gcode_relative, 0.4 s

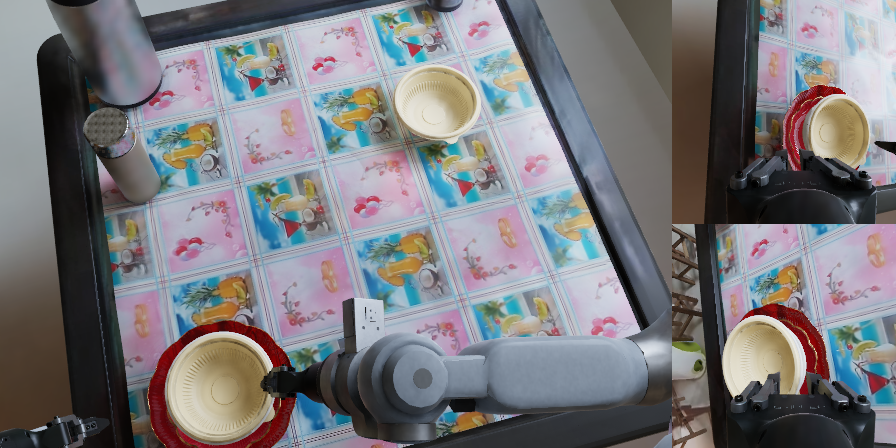R 265 66 111, 25 46 -85, -15 -85 -50, 31. L 261 290 165, 22 -41 -89, 2 -91 42, 15. Camera 98 24 1038, 37 -9 -92, -25 -97 0

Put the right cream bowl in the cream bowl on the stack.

T1 G91 G1 X-2.0 Y-12.2 Z24.9 A0.3 B-0.2 C0.0 S34.4
T2 G91 G1 X0.0 Y0.0 Z0.0 A0.0 B0.0 C0.0 S14.7
